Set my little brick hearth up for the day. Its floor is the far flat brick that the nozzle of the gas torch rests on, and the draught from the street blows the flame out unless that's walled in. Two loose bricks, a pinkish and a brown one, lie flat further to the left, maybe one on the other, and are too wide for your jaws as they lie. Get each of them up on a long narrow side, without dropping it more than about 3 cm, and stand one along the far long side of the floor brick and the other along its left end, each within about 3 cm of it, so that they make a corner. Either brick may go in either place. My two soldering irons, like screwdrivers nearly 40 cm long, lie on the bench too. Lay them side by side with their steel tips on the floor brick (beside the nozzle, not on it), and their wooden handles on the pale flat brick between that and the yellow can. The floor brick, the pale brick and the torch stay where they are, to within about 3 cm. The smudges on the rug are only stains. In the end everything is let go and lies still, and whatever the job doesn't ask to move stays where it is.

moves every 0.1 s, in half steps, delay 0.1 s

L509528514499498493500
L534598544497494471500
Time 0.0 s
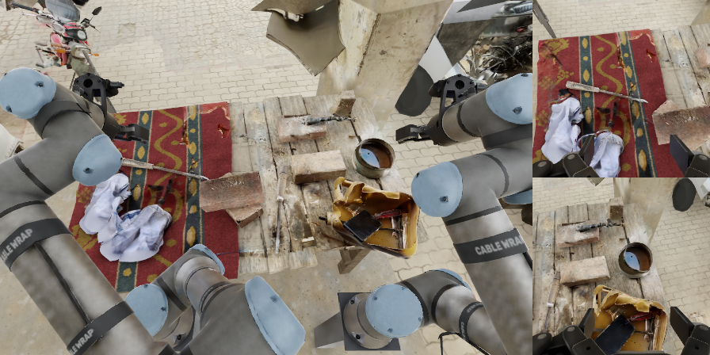C557 R597642368502588548600499496088 L413645369502590545600497500088

L581692576493488441500
L577680569494490445500
L628744568486484426500
L607688544489488442500
L649726527480482428500
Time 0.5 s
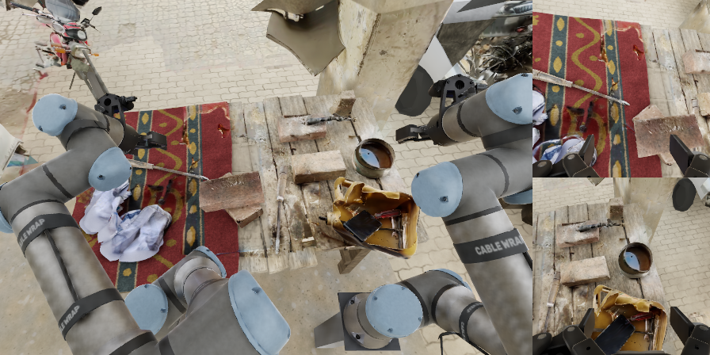C557 R597642368502588548600499496088 L424671379524587542595470507088

L620670513484486446500
L643684494477484441500
L629654484478486448500
L600614483484490461500
L568574485488494473500
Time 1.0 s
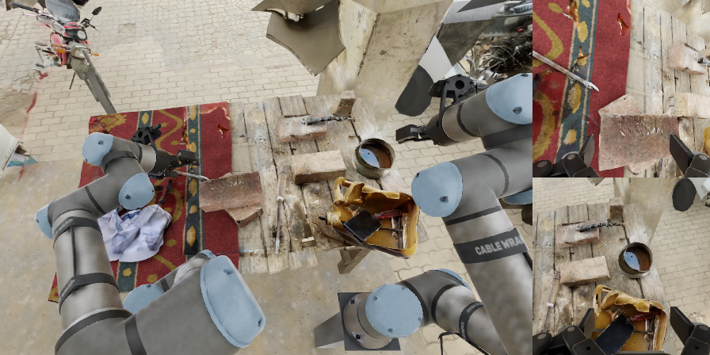C557 R597642368502588548600499496088 L443697380546581537582445518088

L539540491493496485500
L519520495496498493500
L510510497
L504506499
hold
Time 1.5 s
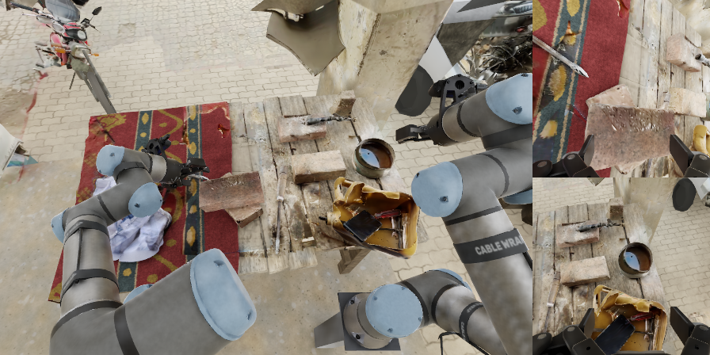C557 R597642368502588548600499496088 L448702379551579535578441521088

hold
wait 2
R491504508
R464516529501498507500
R422534562500496516500
R370558597498492525500
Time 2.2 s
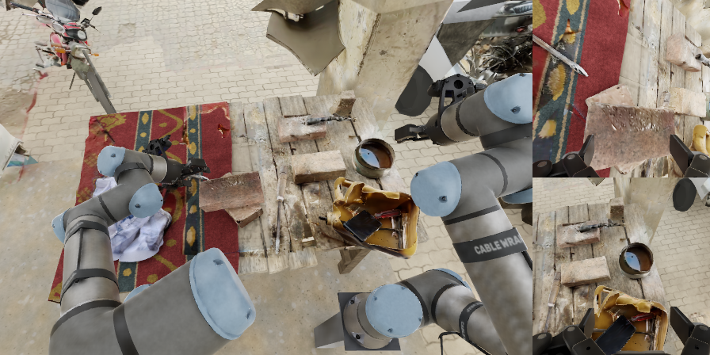C557 R595643370501588548600501496088 L448703379551579535578440521088

R316584623495490535500
R265612636493488542500
R305594606492490535500
R276614599491488539500
R248632584486486543500
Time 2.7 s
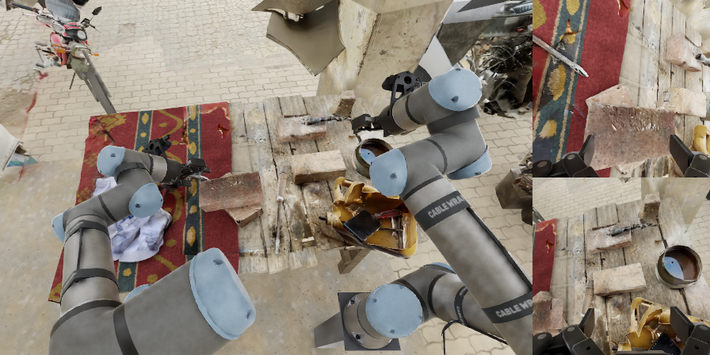C557 R568656388483588545598519501088 L448702379551579535578441521088

R294608561488488533500
R265628546485486538500
R249644523481484539500
R298618513483486532500
R283632492480486535500
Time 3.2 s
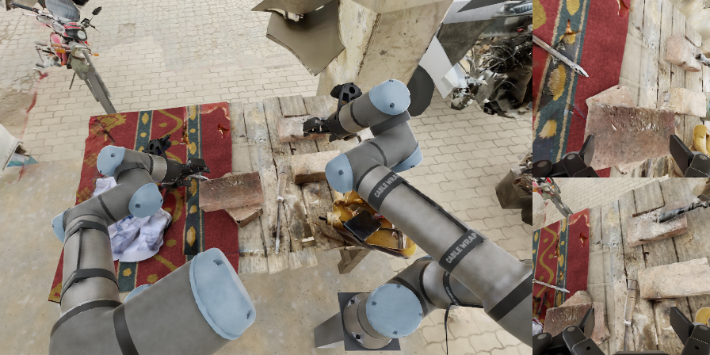C557 R532675396462585536592538506088 L448702379551579535578441521088

R284636471477484535500
R331608471480488527500
R334612456478486526500
R349606446478486523500
R365598443479488522500
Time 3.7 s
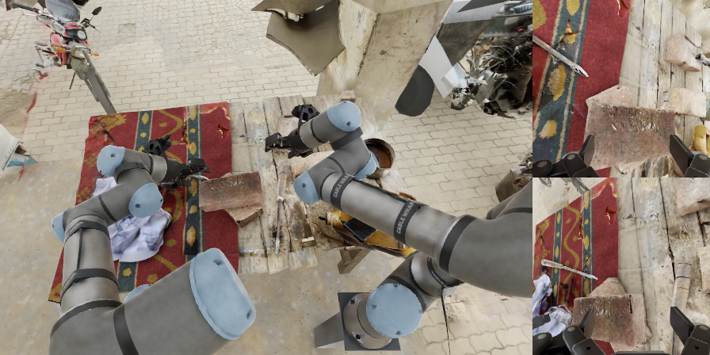C557 R505693393447582524585553507088 L448702379551579535578441521088

R393578448483490517500
R428554463489494512500
R457532476492496506500
R477518488
R489508493
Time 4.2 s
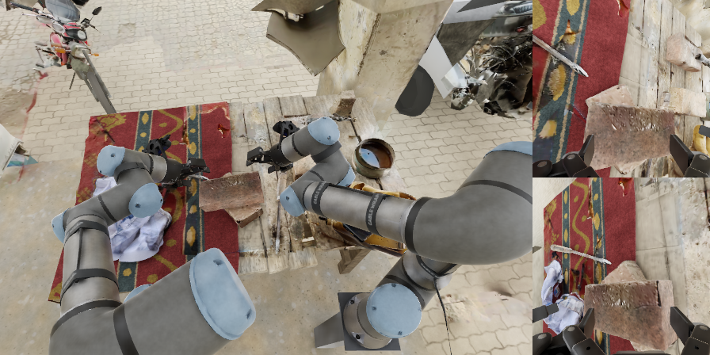C557 R492702387441579516581559507088 L448702379551579535578441521088

R495504497
R497502497
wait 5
R500512500 L503512500
R500524500 L503524500500502500500
R502534499501502502500 L504534502
R502542499 L504542502
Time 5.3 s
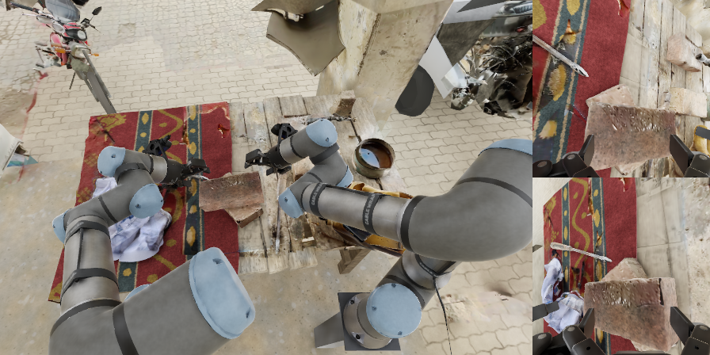C557 R491704386441579516580559506088 L448704379551579535578441521088

R502546499502504499500 L504546502500504500500
R502538499 L504538502
R502538499 L504538499
R500536500 L504538499
R497538500 L504538499
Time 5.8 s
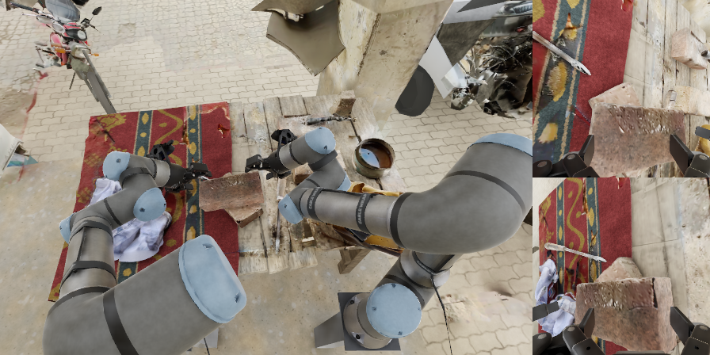C557 R491710386441579517581559506088 L449710379551579534578441520088

R497538500 L504538499
R497536500 L504536502
R497532500 L504532502
R497530500 L503530500
R498526501 L503528500
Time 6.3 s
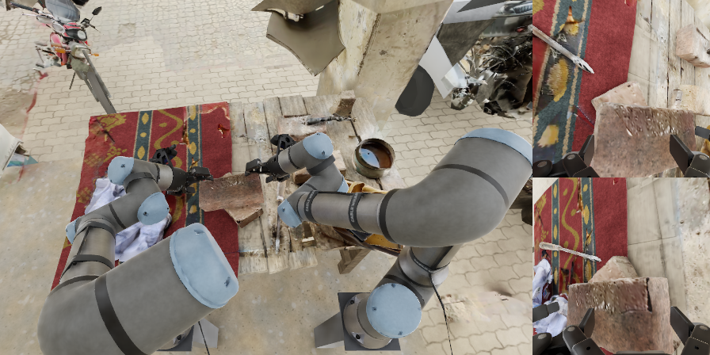C557 R491715386441579517581559506088 L449715379551579534578441519088

R498522501 L503524500
R497520500 L506520501
R494518499 L506518501
R494516499 L508516501
R494516499 L508514501
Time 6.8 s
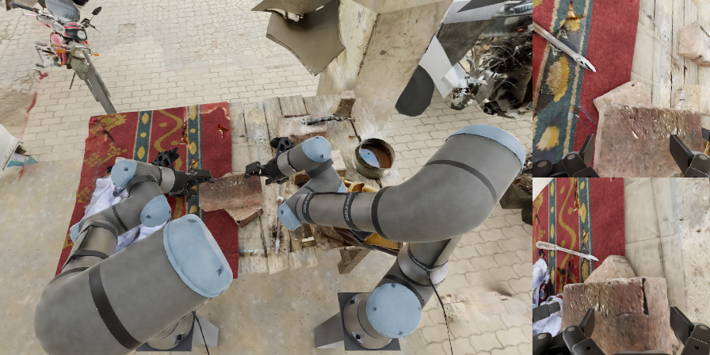C557 R490719386441579517581559506088 L450718379551579534578441519088

R494512499 L506512501
R494508499 L508508501
R492504499 L508504501
R492500499 L508502501
R492500499 L508500501
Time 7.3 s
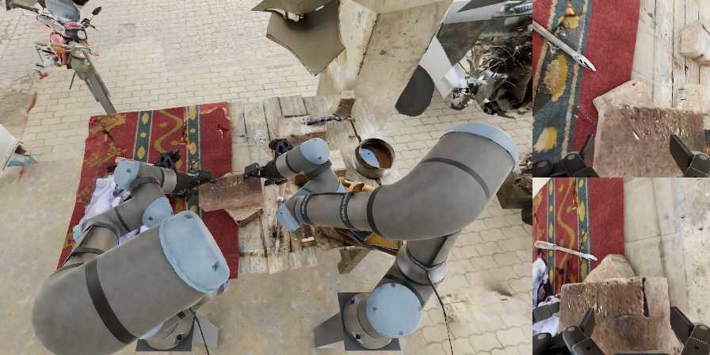C557 R490720385441579517581559505087 L451720380551579534578441519088

R493498501 L508500501
R493498501 L508500501
R491496502 L508498501
R491496502 L508498501
R493496501 L506498501
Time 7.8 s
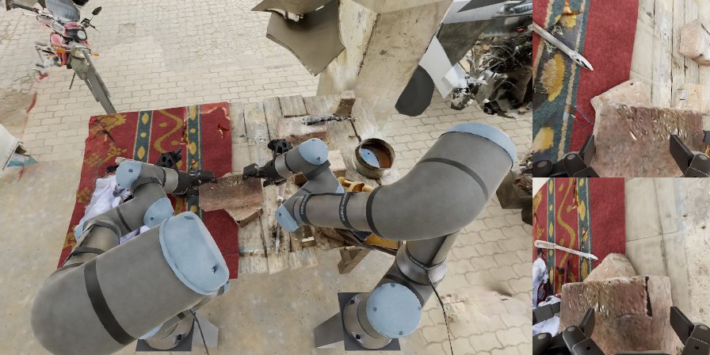C557 R489720385441579517581559505087 L452720380551579534578441519088

R493496501 L506498501
R493496501 L506498501
R493496501 L506498501
R494494502 L506496501
R494494502 L504496502
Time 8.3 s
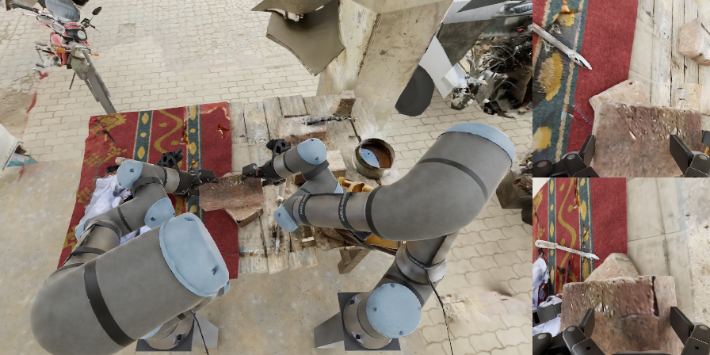C557 R488720385441579517581559505088 L453719380551579534578441519088

R493492501 L506496501
R493490501 L506496501
R493490501 L506496501
R493490501 L504496502
R493490501 L504496502
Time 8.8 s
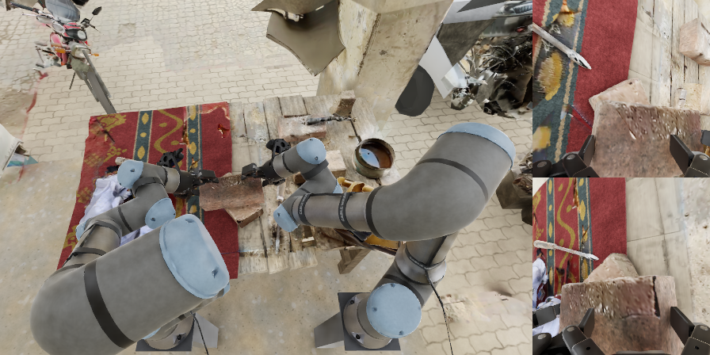C557 R488720385442580517581558505088 L453719380551579534578441520088

R493490501 L504496502
R493490501 L504496502
R493490501 L504496502
R493490501 L504496502
R493490501 L504496502
R493490501 L504496502
R493490501 L503496500
R493490501 L503496500
R493492501 L503496500
R493492501 L504498502
R492492499 L506498501
R493492498 L506500501
R492488499 L506498501
R489486499 L508496501
R489482499 L508494501
R489478499 L508490501
R487474500 L508484501
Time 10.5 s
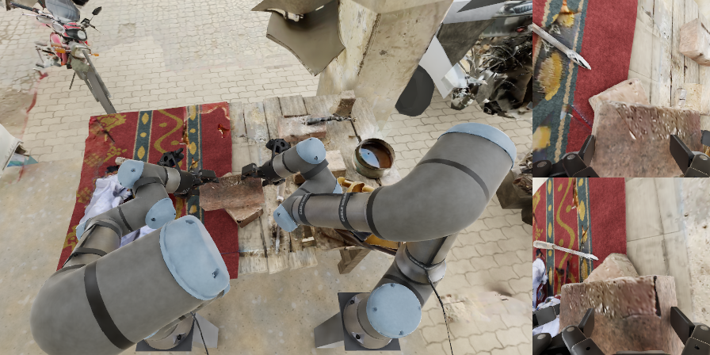C557 R488720385443580517582558505088 L453719380551579534578441520088

R487470503 L508480504
R485466507 L508478509
R486466511 L506478513
R487468521 L506478523
R486470527 L507480531
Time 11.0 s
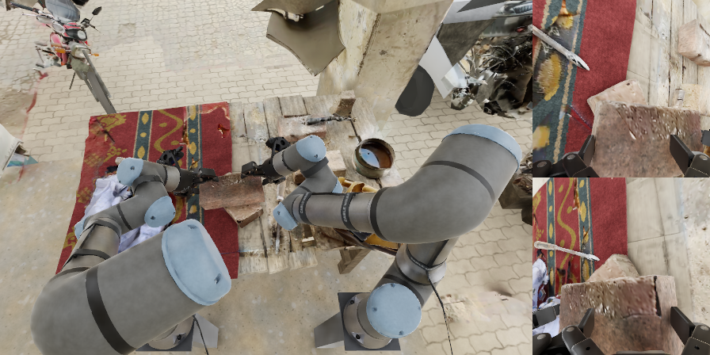C557 R488717386443580517582558504088 L453717381551579534578441520088

R485476536 L506484539
R486480543501498504500 L506488545
R486484545499498506500 L507492549
R487488547501498507500 L508494550500500500500
R487488547501498507500 L508494550
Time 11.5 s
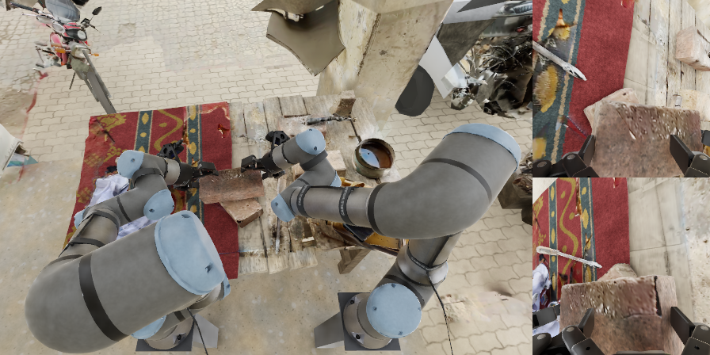C557 R487716392442580517581558504088 L453716386551579534578441520088

R487488550501498507500 L509494552
R487488550 L509494552
R488488539 L509494542
R488488539 L509494542501502502500
R488490539 L510494544
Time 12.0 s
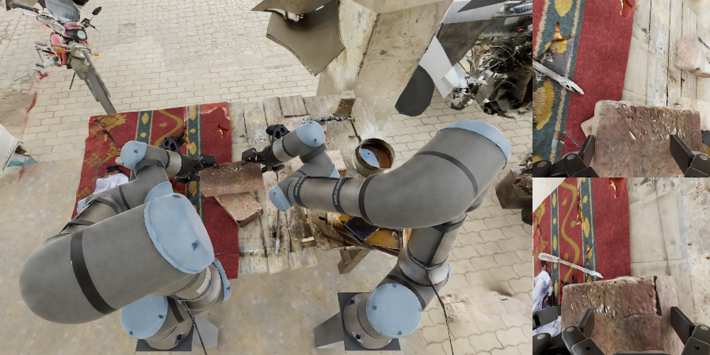C557 R487716399441579517581559504088 L452716393550580534579442521088

R487490541 L510494546
R487490544 L509494549
R487490547 L511492551
R485488548 L509492552
R487488550501498504500 L510492554
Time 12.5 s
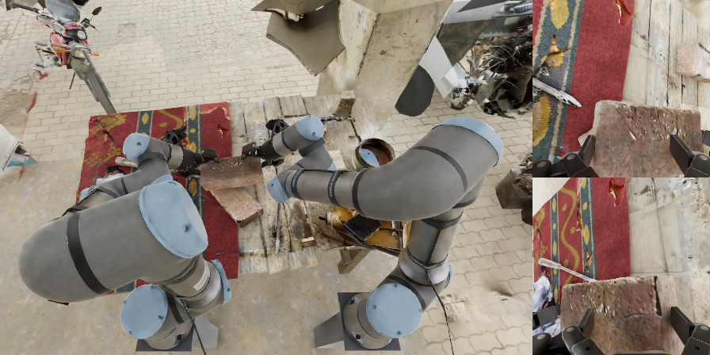C557 R487716405441579517580559504088 L452715400549580534580443520088

R488488539 L512492542
R488488539499498506500 L512494542
R488488539499498506500 L512494542
R487488541499498506500 L511494545500502500500
R486488545502498506500 L512492549
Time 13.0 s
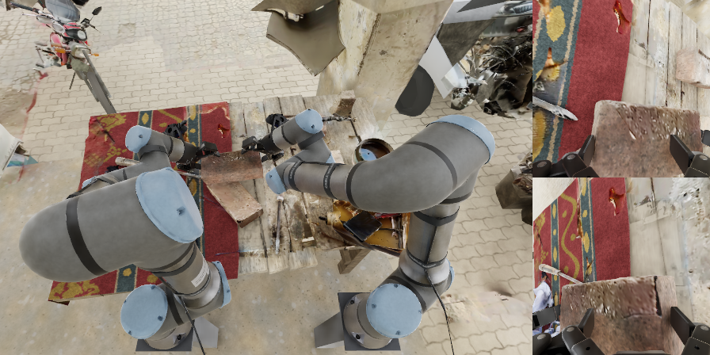C557 R487716412440578517580560504088 L452715406549580534580443520088

R486488545502498506500 L511492551
R485488548502498506500 L512492552
R485490548 L512492552501500502500
R486490537 L512494542
R486490537 L513492544
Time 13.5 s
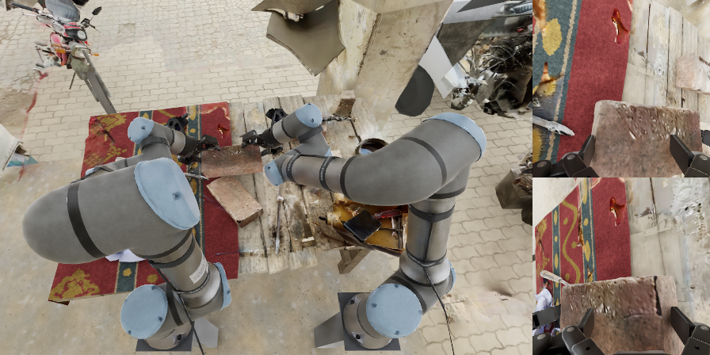C557 R486717419439578517579561504088 L452715413548581533580444521088

R486488537 L513492544
R487488541 L513492547
R487488544 L512492549
R487488547499496506500 L514492551
R487488547499496506500 L513492554500502500500
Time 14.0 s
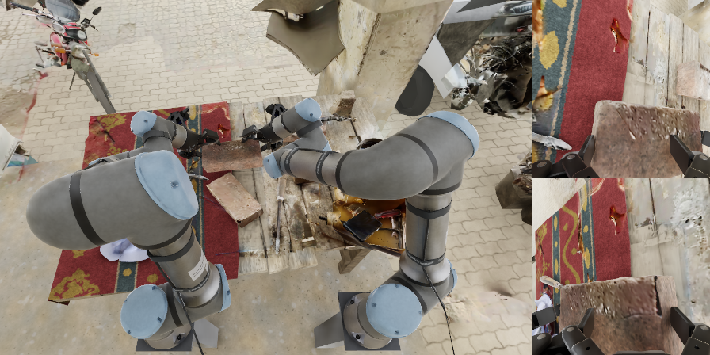C557 R486717425439578517579561504088 L451715420547581534581445521088

R485488548499496506500 L513492554
R486488537 L514494543
R485492536 L513496538
R487494534 L513500538
R487502534 L513508538
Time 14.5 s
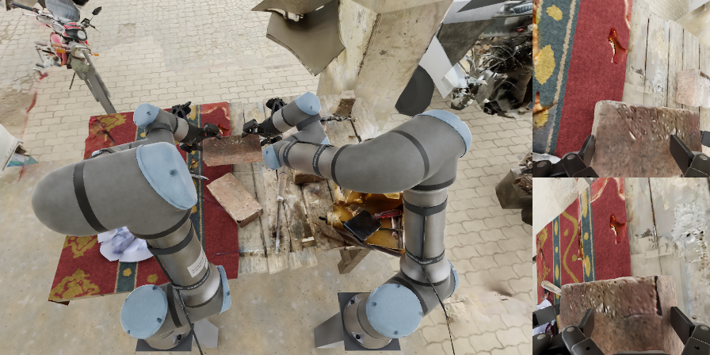C557 R486717431438577516578562504088 L451715426547582533581445521088

R485510533 L513516538
R486506524 L514514530
R485514520 L513522523
R486518514 L512526518
R485524513 L511534517
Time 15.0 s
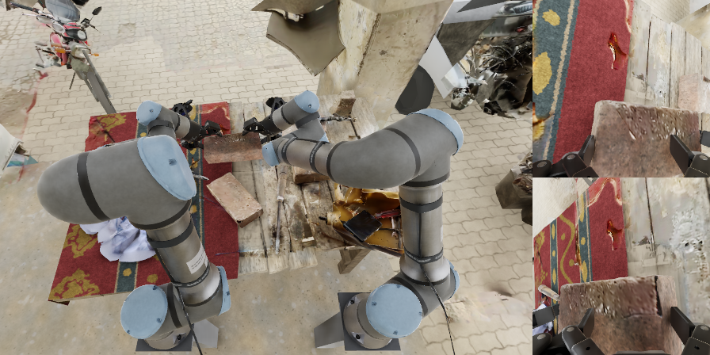C557 R486721436439577516579562504088 L451718431547582533581445521088

R485528513 L511538517
R485530513 L513540515
R483524511 L511534514
R484526508 L513536513
R484526508 L512536511
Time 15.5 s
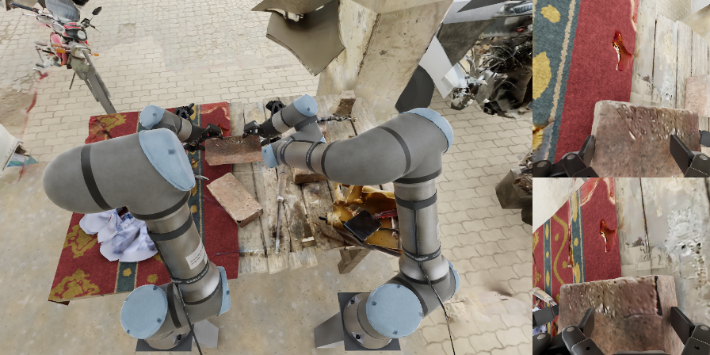C557 R486727438439577516579562504088 L451724432546582533581445521088

R484526506 L513536510
R484522506 L512532508
R484518503502498506500 L512530505
R483510501502498506500 L513524503
R484506500 L514520501
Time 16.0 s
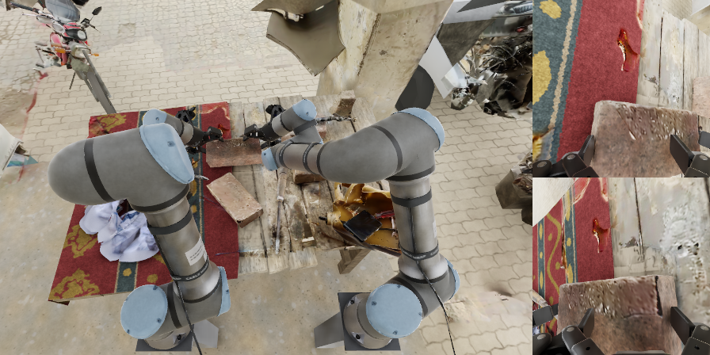C557 R486732439438577516578562504088 L451730434546582534581446521088

R486504499 L513516500
R500500500500500500500 L500500500500500500500
R500500500 L500500500
L497498500
L503490500
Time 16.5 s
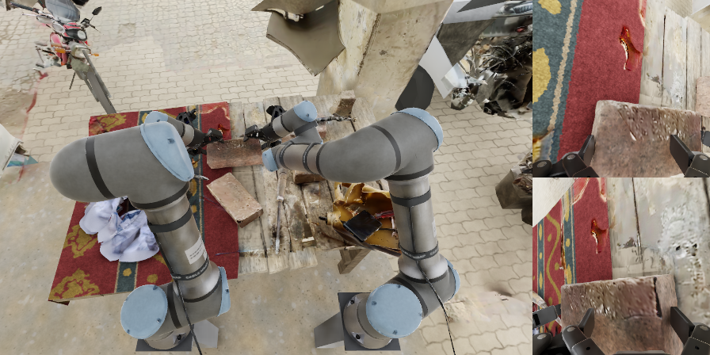C557 R487733439438577516578562504088 L451731434546582533581446521088

L503488500
L504488502
L504490502
L504492502
L504492502
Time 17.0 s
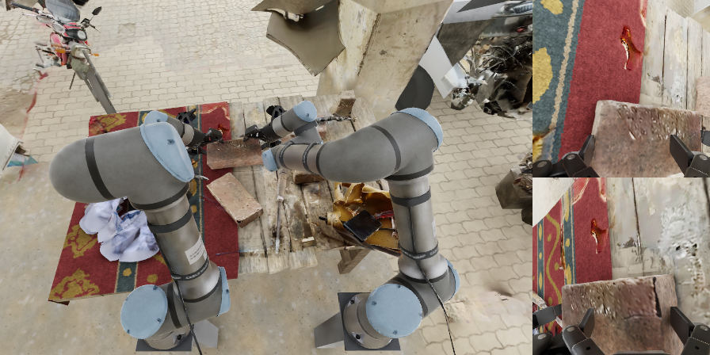C557 R487733439438577516578562504088 L451731433546582533581446521088

L504492502
R504494499502498496500 L498496501504502492500
R510490500504498492500 L490500500506504485500
R511496491504498492500 L492506491506504485500
R513502484502498493500 L496512483504504489500
R512508477 L501516476502502493500
R511512475 L503520472
R508512475 L504520473
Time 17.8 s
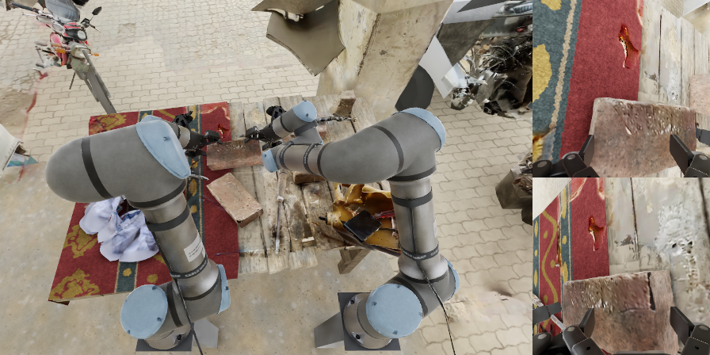C557 R488734437441579516580559505088 L450732432552578534578440519088

R507512476 L506520472
R500500500 L500500500500500500500
R500500500 L500500500
R498498504
R500498503
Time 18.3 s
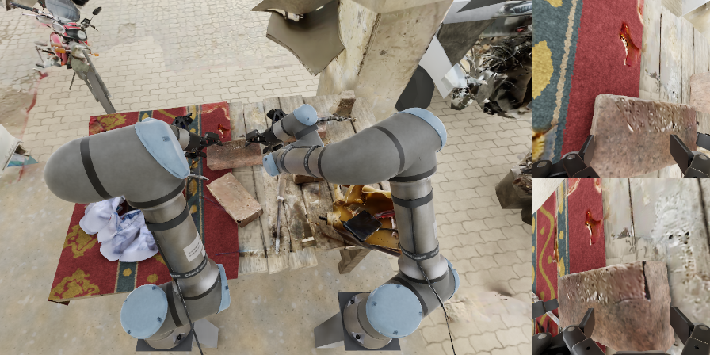C557 R488735435441579516580559505088 L450732431552578535578440518088

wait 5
R504498507499500506500 L493502495498500504500
R507496512499500508500 L485504489495500509500
R508498504501500507500 L488510482495500507500
R509500495500500503500 L491512476
R509504485 L497514474498500501500
R509508477500500497500 L500514474500500497500
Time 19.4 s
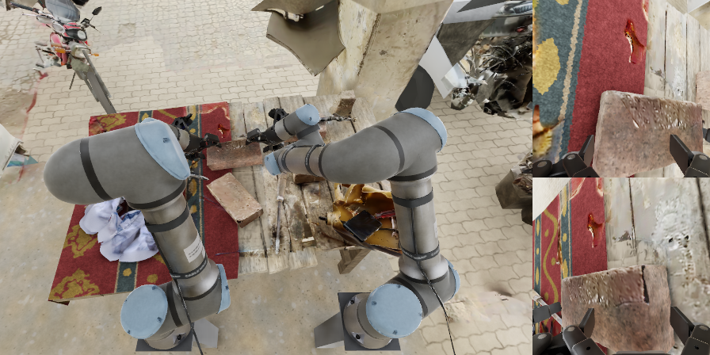C557 R489735435439577516579561505088 L449733429549580533580443519088

R508506475 L501514476
R507504476502500496500 L502512477502500496500
R505504481 L502510480
R501504486 L504510486
R498506491 L506510495
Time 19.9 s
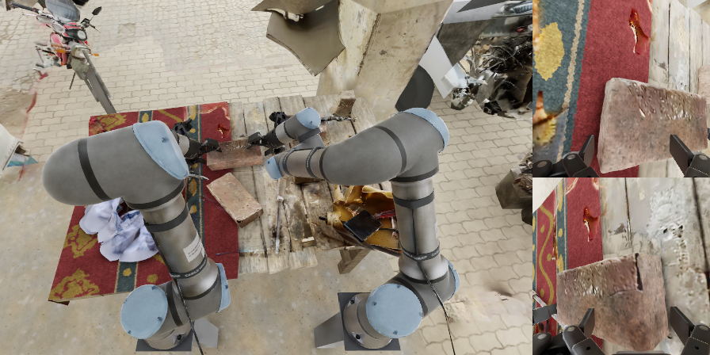C557 R490736432440578517580560505088 L450736425551579534579441519088

R495508494 L509510498
R495508497 L510510502
R495508497 L508510501
R495508497 L510506502
R496506498 L510504502
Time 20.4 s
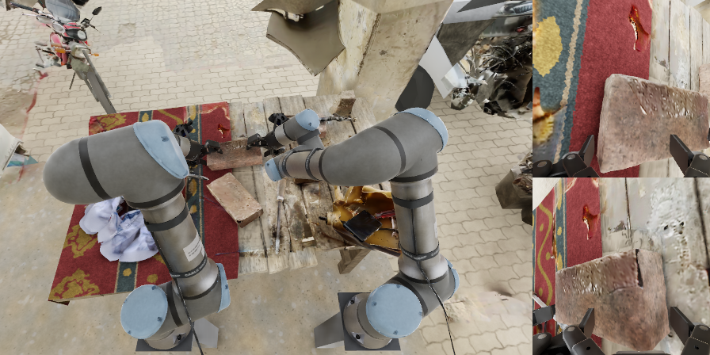C557 R490737431440578517580560506088 L451737425551579534579441519088

R496504498 L511502501
R496502498 L511502501
R496502498 L510502502
R496500498 L508500501
R494500499 L507500502
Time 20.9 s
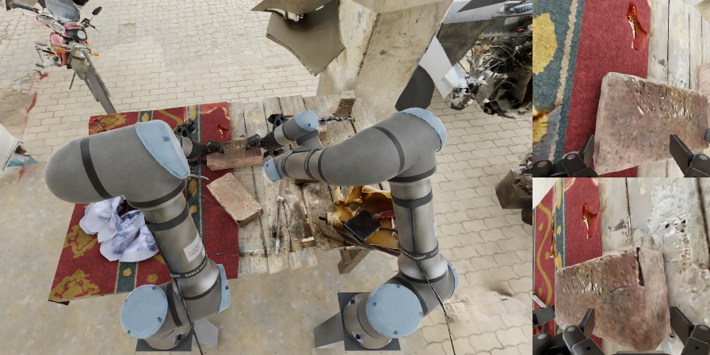C557 R489737431440579517580560506088 L452737425551579534579441519088

R494498499 L507500502
R494498499 L507500502
R494496499 L507498502
R494496499 L507498502
R494496499 L507496502
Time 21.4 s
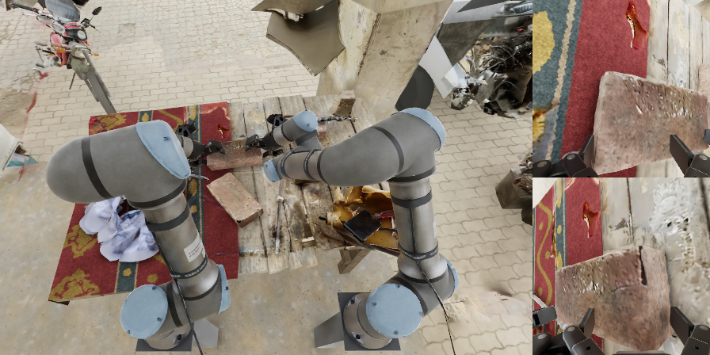C557 R488737431440579517580560506088 L453737425551579534579442519088

R494494499 L510496502
R493494501 L510496502
R493492501 L510494502
R494490499 L510494502
R494490499 L510494502
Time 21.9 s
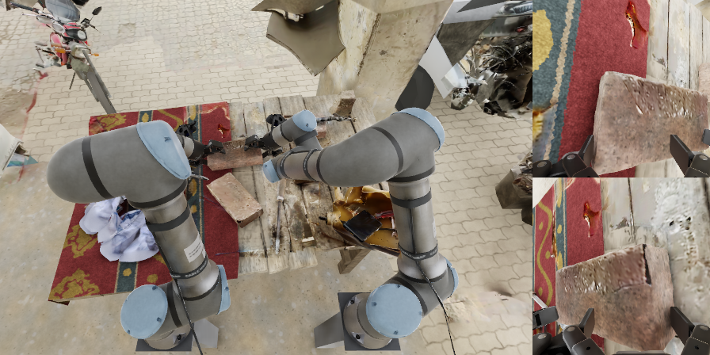C557 R488737431441579517580559505088 L453737425550580534579442520088

R494490499 L510494502
R494492499 L507492502
R494492499 L507492502
R494492499 L507492502
R494492499 L507492502
R494492499 L507494502
R493492498 L507494502
R493492498 L505494503
R494492499 L505494503
R494492499 L505494503
R494492499 L505494503
R494492499 L507494502
R493492498 L507494502
R492492499498500501500 L505494503500500497500
R492490499 L505494503
R491486502492500499500 L505490506493500495500
R490482503486498499500 L506486508488500495500
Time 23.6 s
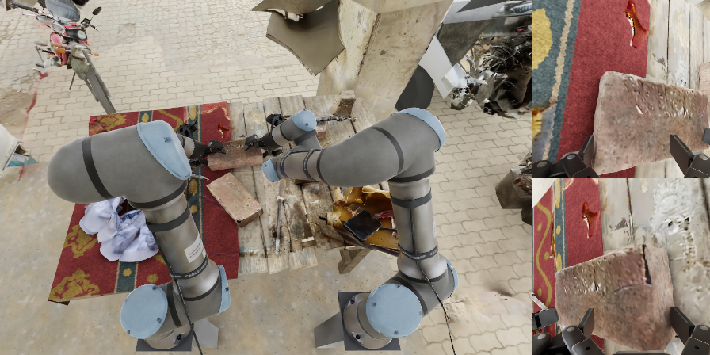C557 R488737431441579516581559504088 L453737425550580533579442520088

R489476506477498498500 L505480512479500494500
R489470509470498499500 L504474515471500493500
R489464515462498498500 L504468520462500492500
R488460517455498496500 L503466523455500493500
R488460523449498495500 L503464526451500491500
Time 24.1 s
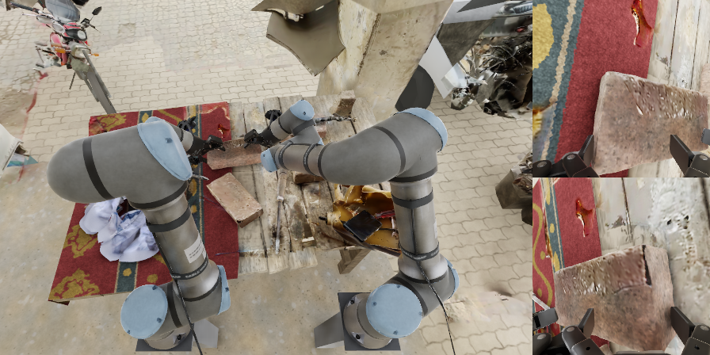C557 R487734432444582505582557496088 L453734427553582522577443529088

R488462523447500495500 L504466527446502490500
R489464527445500493500 L503466529446502490500
R489464527445500493500 L503468532444502489500
R491466530444500495500 L501470533444500489500
R493468532444500495500 L500472534444500489500
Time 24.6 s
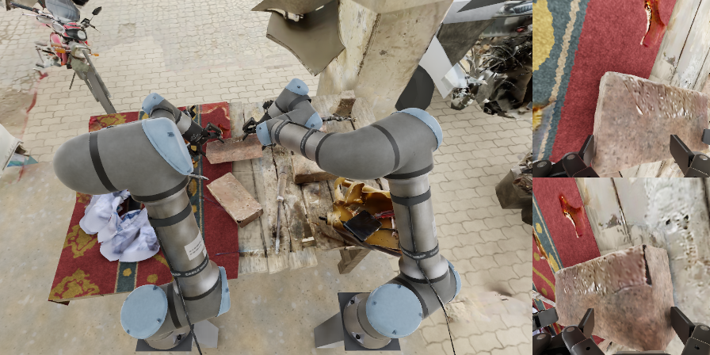C557 R487730437447583481585549480088 L452730431557582498575450544088

R492472535447500495500 L501474536448500491500
R492472535452500495500 L499476537451500491500
R492474538463500496500 L499476540462500495500
R492474538473500499500 L499476540473500496500
R492476540484500500500 L499478543485500497500
